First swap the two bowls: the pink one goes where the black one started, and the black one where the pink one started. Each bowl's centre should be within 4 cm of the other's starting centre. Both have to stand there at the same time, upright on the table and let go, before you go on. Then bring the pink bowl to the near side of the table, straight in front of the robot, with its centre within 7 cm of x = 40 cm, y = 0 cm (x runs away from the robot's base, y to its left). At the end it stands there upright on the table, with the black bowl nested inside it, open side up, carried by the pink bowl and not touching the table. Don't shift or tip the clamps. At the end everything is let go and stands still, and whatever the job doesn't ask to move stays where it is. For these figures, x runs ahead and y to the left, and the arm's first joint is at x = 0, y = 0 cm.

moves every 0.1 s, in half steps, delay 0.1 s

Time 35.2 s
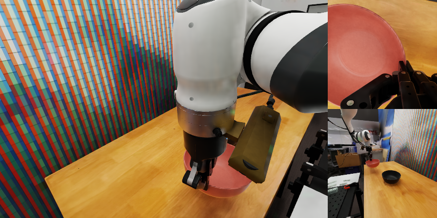C525 R516580316503599510442510419005e610450331

R533492505497498492495
R531496505497496492495
R528492503497496492495
R523490503498498495495
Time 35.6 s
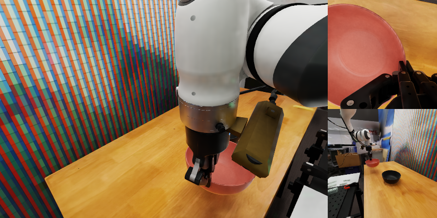C525 R518579316505599510443511419005e612448331

R514488503
R508490502
R504494500
hold
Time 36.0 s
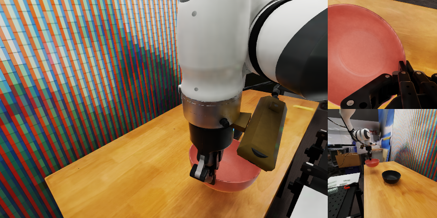C525 R520578317506599510444512418005e613447331

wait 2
R497504501
R496502500
R496502500
R496502500
R496502500
R496502500
R496502500
R512502517
R527502531
R555500559
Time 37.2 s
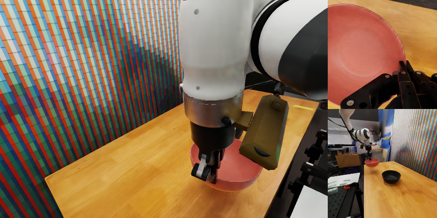C525 R521578317507599510444512418005e614447331

R577496579
R598490599
R614486611
R625484616
